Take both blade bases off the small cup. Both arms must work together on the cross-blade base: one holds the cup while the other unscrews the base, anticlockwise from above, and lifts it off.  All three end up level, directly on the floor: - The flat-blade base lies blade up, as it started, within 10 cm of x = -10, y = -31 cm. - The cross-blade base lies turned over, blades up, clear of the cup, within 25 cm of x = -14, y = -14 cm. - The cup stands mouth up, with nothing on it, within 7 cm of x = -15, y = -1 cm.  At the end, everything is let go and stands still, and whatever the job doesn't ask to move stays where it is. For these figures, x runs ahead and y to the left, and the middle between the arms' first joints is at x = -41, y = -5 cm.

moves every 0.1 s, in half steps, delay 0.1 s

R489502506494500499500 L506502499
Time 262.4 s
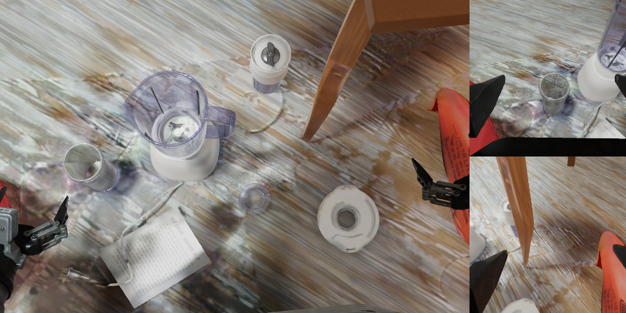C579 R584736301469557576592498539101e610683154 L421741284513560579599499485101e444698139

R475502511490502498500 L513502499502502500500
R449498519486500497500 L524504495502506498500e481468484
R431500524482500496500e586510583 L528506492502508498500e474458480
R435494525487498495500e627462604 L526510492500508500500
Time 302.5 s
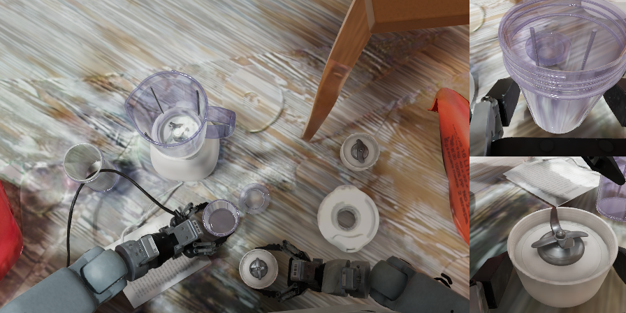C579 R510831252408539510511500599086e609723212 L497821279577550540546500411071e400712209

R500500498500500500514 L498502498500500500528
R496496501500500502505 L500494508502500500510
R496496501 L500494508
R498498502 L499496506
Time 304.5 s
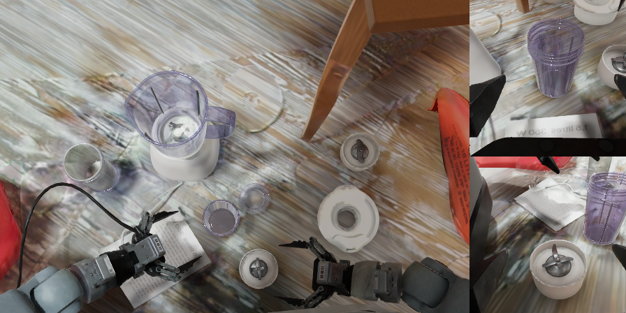C579 R520809250408539510511500599100e628707205 L480805270576551540546500411101e385693201

hold
hold
hold
hold
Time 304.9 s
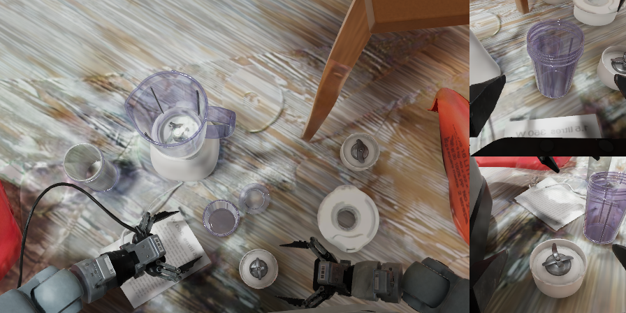C579 R521810250409539510511500599100e628707205 L481805270576551540546500411101e385693201

hold
hold
hold
hold
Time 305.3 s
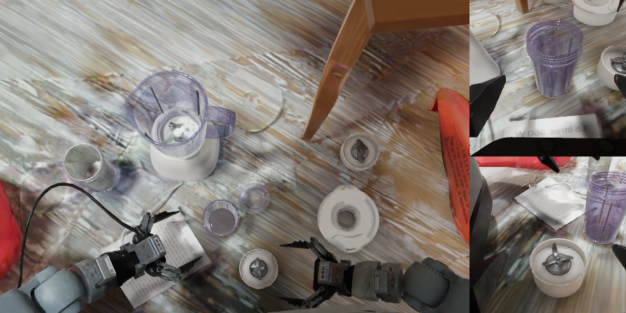C579 R521810250409539510511500599100e628707205 L481805270576551540546500411101e385693201

hold
hold
hold
hold
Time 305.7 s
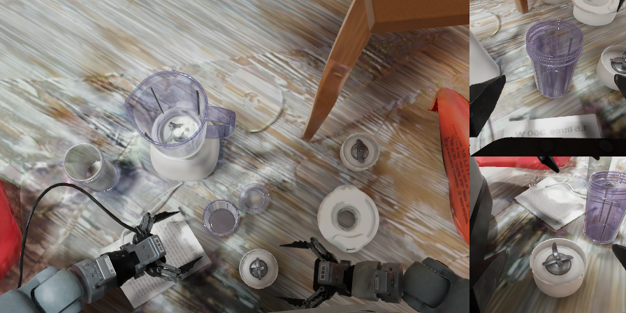C579 R521810250409539510511500599100e628707205 L481805270576551540546500411101e385693201

done
